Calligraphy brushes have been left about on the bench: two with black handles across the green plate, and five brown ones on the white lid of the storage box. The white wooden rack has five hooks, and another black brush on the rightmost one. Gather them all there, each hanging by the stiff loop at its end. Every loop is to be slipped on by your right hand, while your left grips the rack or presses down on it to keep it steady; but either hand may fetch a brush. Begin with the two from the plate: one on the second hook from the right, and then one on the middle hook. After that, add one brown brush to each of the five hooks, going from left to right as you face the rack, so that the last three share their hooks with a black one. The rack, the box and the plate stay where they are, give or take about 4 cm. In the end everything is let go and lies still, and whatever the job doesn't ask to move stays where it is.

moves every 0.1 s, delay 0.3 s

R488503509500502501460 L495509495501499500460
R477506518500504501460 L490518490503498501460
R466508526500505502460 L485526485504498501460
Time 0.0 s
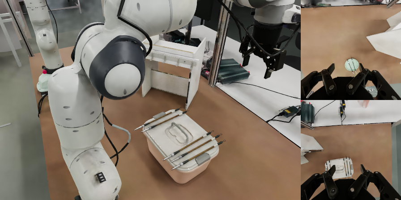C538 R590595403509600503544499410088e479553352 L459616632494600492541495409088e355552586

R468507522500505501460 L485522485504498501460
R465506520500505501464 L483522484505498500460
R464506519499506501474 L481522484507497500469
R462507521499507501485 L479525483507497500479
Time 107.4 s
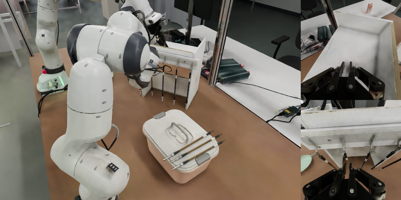C538 R504661514533572561587501452015e475560378 L527639551551586493488499401023e379562581

R520505446485508505500 L501537505
R521504447485508506500 L501537505
R521504446485508507500 L501537505
R521503448486508507500 L501537505
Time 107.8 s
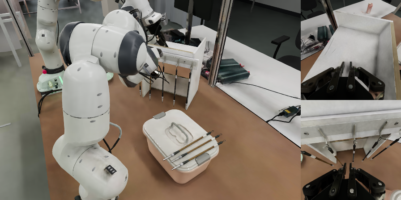C538 R511663502534582546582498443015e473557372 L527639551551586493488499401023e379562581

R521502448486507508500 L501537505
R521501448486507508500 L501537505
R521501449487507509500 L501537505
R521500449488507510500 L501537505
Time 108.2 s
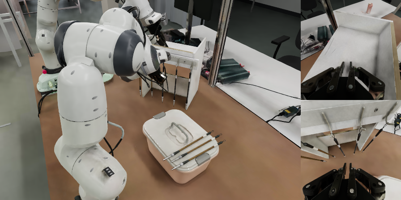C538 R519665490531590531576496435015e472555368 L527639551551586493488499401023e379562581

R521499450488507511500 L501537505
R522497451488507511500 L501537505
R515496465492504509500 L501537505
R515495467493504509500 L501537505
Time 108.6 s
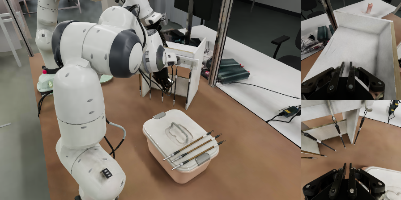C538 R526667476525596516570494429015e471554366 L527639551551586493488499401023e379562581

R515496464492504511500 L501537505
R519496458491505513500 L501537505
R515495468494504511500 L501537505
R516495468494503511500 L501537505
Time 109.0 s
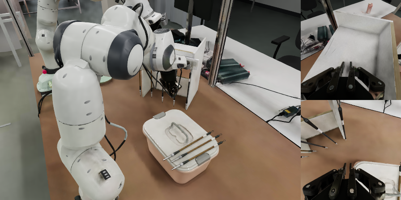C538 R532667465518598505566492425015e472554364 L527639551551586493488499401023e379562581

R514496466494503513500 L501537505
R517497462493504515500 L501537505
R514498471495503513500 L501537505
R515499472495503513500 L501537505
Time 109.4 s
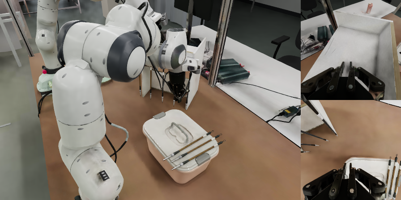C538 R538667454509600496562491422015e474554363 L527639551551586493488499401023e379562581

R515500471495502515500 L501537505
R517499466494503517500 L501537505
R514499475496502514500 L501537505
R515499474496502515500 L501537505
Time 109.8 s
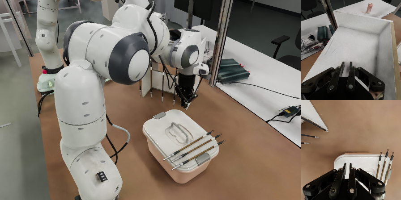C538 R544666443498599488558491419015e478555363 L527639551551586493488499401023e379562581

R514499473496501516500 L501537505
R516499468495502518500 L501537505
R513499477498501515500 L501537505
R514500477498501515500 L501537505
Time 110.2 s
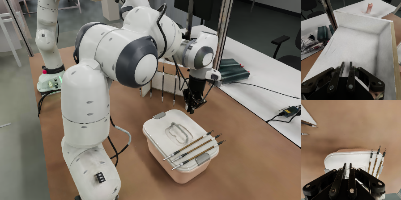C538 R550666432486597480556491418015e483557364 L527639551551586493488499401023e379562581

R514501475497501517500 L501537505
R514501473497501517500 L501537505
R513501479499501515500 L501537505
R512505484500500513500 L501537505
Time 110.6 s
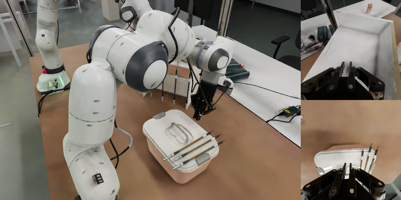C538 R555666421474593473555492417015e490560365 L527639551551586493488499401023e379562581

R508507489500499512500 L501537505
R506507491501499511500 L501537505
R505507493501499510500 L501537505
R505505494501499509500 L501537505
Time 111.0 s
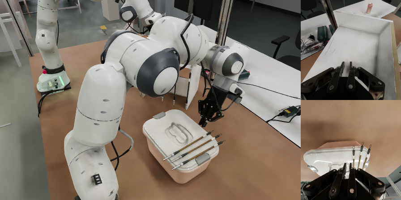C538 R559668413463588469555494416015e497564366 L527639551551586493488499401023e379562581

R504504495502499508500 L501537505
R504503496502499507500 L501537505
R504502496502499506500 L501537505
R504502495502499506500 L501537505
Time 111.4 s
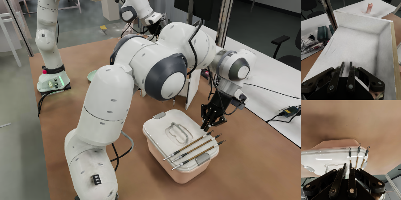C538 R560670410458584467555495416015e501567368 L527639551551586493488499401023e379562581

R503501496502499506500 L501537505
R502500497502499505500 L501537505
R501499499503499504500 L501537505
R501498501503498503500 L501537505
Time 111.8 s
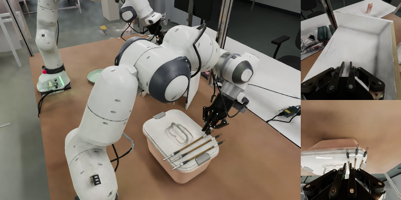C538 R562672408455583467555496416015e503569368 L527639551551586493488499401023e379562581

R500498501503498503500 L501537505
R500497501503499503500 L501537505
R500498501503499503500 L501537505
R500498501503499503500 L501537505
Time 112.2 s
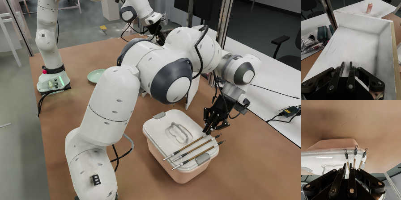C538 R562672407454582467555496416015e504570368 L527639551551586493488499401023e379562581

R499499502502500502500 L501537505
R498500503 L501537505
R498500504 L501537505
R498500503 L501537505
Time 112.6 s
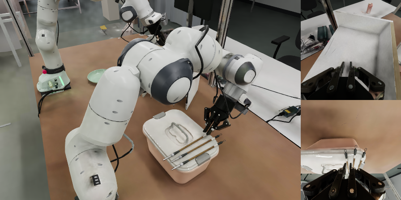C538 R562672407453582467556499417015e505570368 L527639551551586493488499401023e379562581

R499500502 L501537505
L501537505
L501537505
L501537505
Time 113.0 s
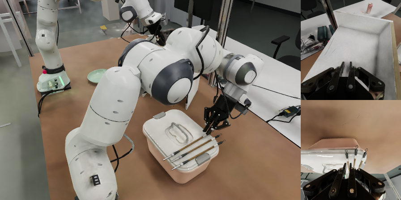C538 R562672408452582468556500417015e505570368 L527639551551586493488499401023e379562581

L501537505
R495505498 L501537505
R491510497 L501537505
R490511496 L501537505
R491514497 L501537505
R494515498 L501537505
R497515499 L501537505
